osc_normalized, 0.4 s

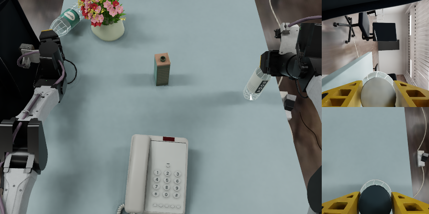R 545 -355 206, 72 4 -70, 4 -100 -2, 31. L 759 346 63, 94 33 -8, 10 -5 99, 31. Camera 0 2 854, 52 -5 -86, -2 -100 4

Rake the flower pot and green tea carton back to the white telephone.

[-0.003, 0.000, 0.001, -0.004, 0.005, -0.001, -0.36, 0.000, 0.000, 0.000, 0.000, 0.000, 0.000, 1.00]
